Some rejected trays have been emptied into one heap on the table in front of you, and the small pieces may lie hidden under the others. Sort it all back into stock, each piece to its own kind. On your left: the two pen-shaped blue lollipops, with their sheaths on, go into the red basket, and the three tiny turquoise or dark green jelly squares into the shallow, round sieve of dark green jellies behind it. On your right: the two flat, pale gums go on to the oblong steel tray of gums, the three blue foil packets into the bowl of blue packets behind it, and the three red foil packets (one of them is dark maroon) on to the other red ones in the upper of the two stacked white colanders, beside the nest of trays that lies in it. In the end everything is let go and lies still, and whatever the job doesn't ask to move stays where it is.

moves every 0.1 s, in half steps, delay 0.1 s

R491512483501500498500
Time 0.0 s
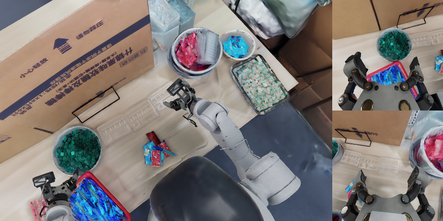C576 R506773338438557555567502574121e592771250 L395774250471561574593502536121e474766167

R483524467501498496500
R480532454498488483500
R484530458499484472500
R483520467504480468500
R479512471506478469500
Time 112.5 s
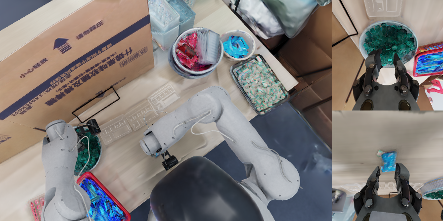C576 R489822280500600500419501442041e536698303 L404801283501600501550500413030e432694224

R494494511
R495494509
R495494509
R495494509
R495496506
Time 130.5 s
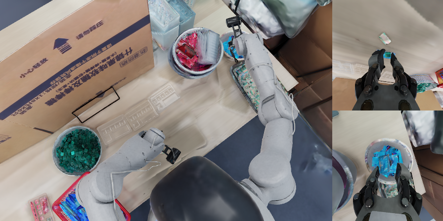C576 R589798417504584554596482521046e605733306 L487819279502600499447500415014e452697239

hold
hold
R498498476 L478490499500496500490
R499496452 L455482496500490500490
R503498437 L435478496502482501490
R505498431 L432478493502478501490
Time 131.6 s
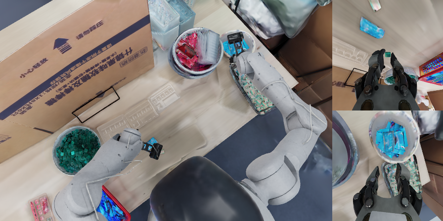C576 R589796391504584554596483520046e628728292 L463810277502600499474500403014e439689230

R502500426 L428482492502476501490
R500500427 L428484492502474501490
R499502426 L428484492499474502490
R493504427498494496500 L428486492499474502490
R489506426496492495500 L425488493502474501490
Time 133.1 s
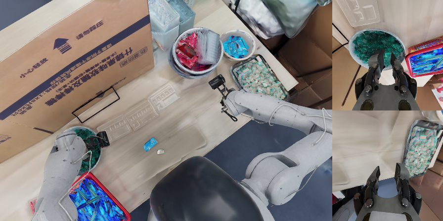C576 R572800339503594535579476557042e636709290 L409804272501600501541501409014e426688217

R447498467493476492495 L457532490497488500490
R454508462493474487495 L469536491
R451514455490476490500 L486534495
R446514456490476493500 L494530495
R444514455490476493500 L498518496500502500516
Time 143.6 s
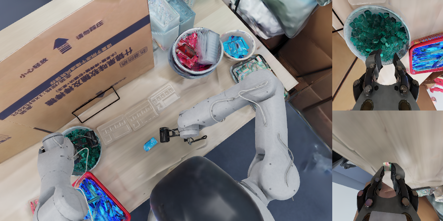C576 R527814300501600500491500600017e585701318 L402801271501600500546500411029e433683223

R560494541e576496490
R560494541e578500487
R559494538
R561494539
R561494539
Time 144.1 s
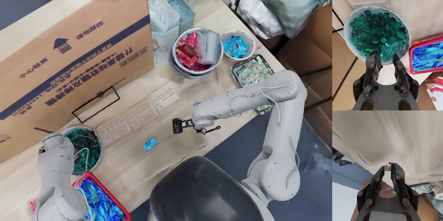C576 R542813311501600500491500600017e602699315 L402801271501600500546500411029e433683223

R561494539
R561494539
R561494542
R561496542e564514466
R560496541e561518464
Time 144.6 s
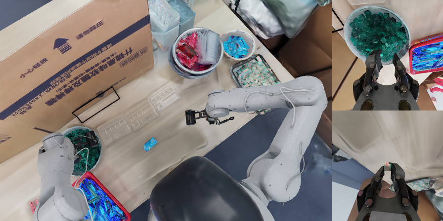C576 R556810321501600501490500599017e616699309 L402801271501600500546500411029e433683223

R560500536
R566502533
R562498538
R560498541
R560500541
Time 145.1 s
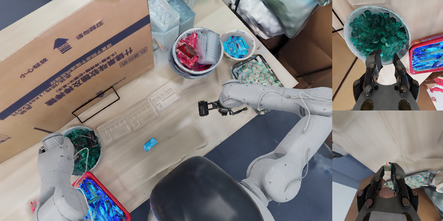C576 R571810331501600500490500600017e628702301 L402801271501600500546500411029e433683223

R561500539
R561500539
R560502541
R558502542
R560502541
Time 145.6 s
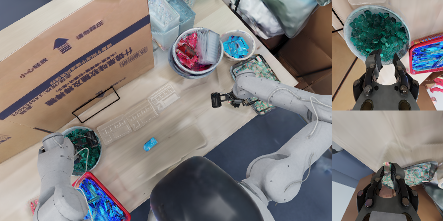C576 R586810340501600500491501600017e633704296 L402801271501600500546500411029e433683223

R560502541
R560504541
R560506541
R560508541
R562512538
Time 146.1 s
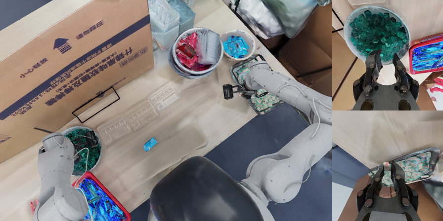C576 R599810352500600501491499600017e634704295 L402801271501600500546500411029e433683223

R563518533
R565524524
R545518510
R538520506
R535524510
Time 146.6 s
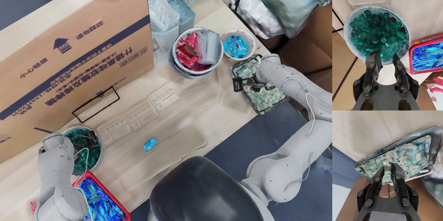C576 R609813360499600502492498600017e631704298 L402801271501600500546500411029e433683223

R540524508
R532524502e487510510
R526524499e488512509
R521522496
R521518496
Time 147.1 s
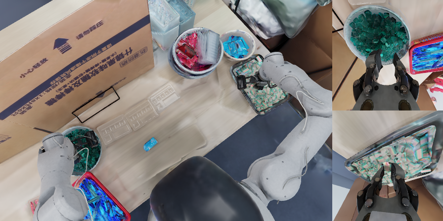C576 R615817363500600501492499600017e628704301 L402801271501600500546500411029e433683223

R515514497
R515516494
R515520494
R515520494
R515516491
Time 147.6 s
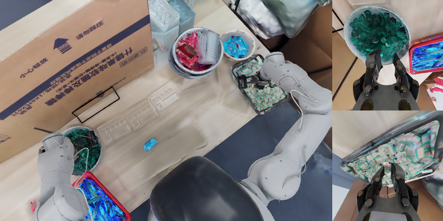C576 R617819364500600501492499600017e626705303 L402801271501600500546500411029e433683223

R512512491
R510510490
R510510490
R509508489
R509508489
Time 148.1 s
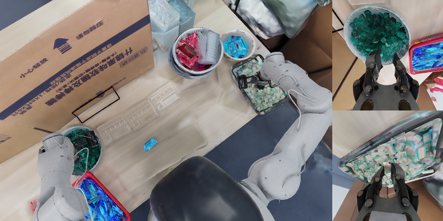C576 R617819364501600501492499600017e625705303 L402801271501600500546500411029e433683223

R506506492
R504504495
hold
hold
hold
R500500500499500502516
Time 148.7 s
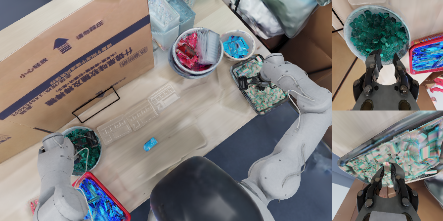C576 R618820363501600500491500600017e625705303 L402801271501600500546500411029e433683223

R500500500499500502516
R503500500500500500512
hold
hold
hold
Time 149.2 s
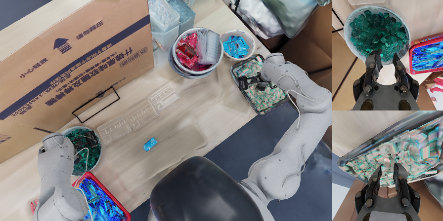C576 R618820363501600500491500600032e626705302 L402801271501600500546500411029e433683223

hold
R486482492
R471466485
R443456486
R431458485504496505500
R427466480504492505500
R426472478504492505500
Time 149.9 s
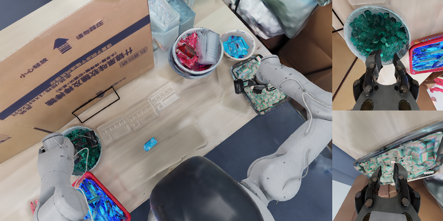C576 R609814356503600499489502599032e631704298 L402801271501600500546500411029e433683223

R427478477502492504500
R427482477502492504500
R427484477502490504500
R428484475502490504500
R427484477503490502500
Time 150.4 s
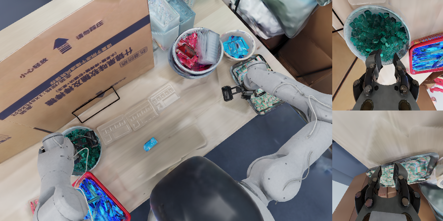C576 R593811347502600499481502598032e632704297 L402801271501600500546500411029e433683223

R425486476503490502500
R425488476502490504500
R427488474502490504500
R430490474502490501500
R429494471502490501500
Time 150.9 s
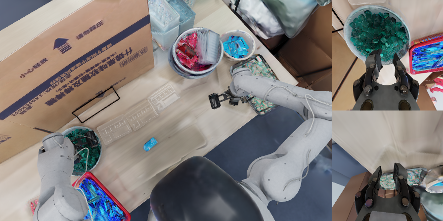C576 R576809340501600500474500597032e629703300 L402801271501600500546500411029e433683223

R432496470502490501505
R435500463500490500505
R435500463498490499500e470508522
R435500463497488500500e467512523
R434504462499490502500
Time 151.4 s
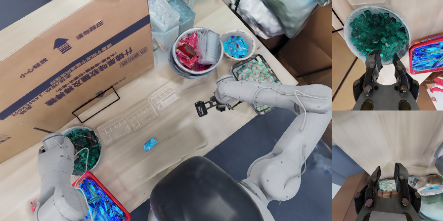C576 R560809332501600500466500594037e621703306 L402801271501600500546500411029e433683223

R435504463500490500500
R432502463500490500500
R434500464500490500500
R434502464499488502500
R434502464499490502500
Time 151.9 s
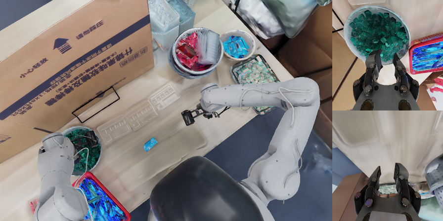C576 R544810323501600501459500591037e609704312 L402801271501600500546500411029e433683223

R432502463500490500505
R432502463500490500505e447520517
R434504464500490500500e447524513
R435506463499490502500
R434504462499490502500
